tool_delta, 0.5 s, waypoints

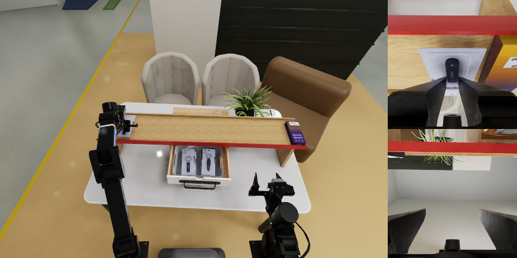R 320 744 369, 0 3 100, -100 2 0, 84. L -344 824 677, 0 84 54, -100 -1 1, 17. Camera 1095, 2 77 63, 100 -3 0

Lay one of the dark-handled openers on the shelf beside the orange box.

R500500500 L508502520502500500483
